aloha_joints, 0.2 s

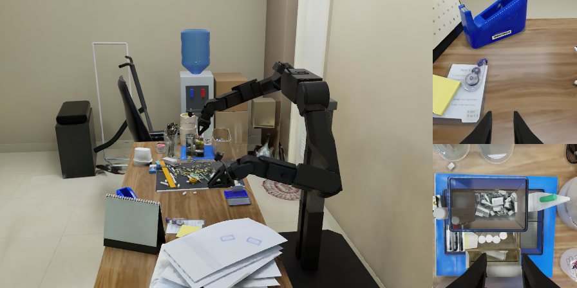R joints -39 63 55 -100 -72 -33 59, 446 -386 121, 37 -2 -93, -1 -100 2, 32. L joints -2 -34 -6 110 32 14 -42, 434 326 135, 86 -3 -50, -3 -100 1, 20. Camera 533 1733 824, -8 -94 -34, -100 9 0
[-0.032, -0.592, -0.113, 1.928, 0.554, 0.245, -0.733, 0.20, -0.677, 1.097, 0.968, -1.739, -1.249, -0.579, 1.027, 0.32]

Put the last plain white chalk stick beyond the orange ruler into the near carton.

[-0.032, -0.592, -0.113, 1.928, 0.554, 0.245, -0.733, 0.20, -0.652, 1.075, 0.973, -1.713, -1.261, -0.569, 1.001, 0.22]
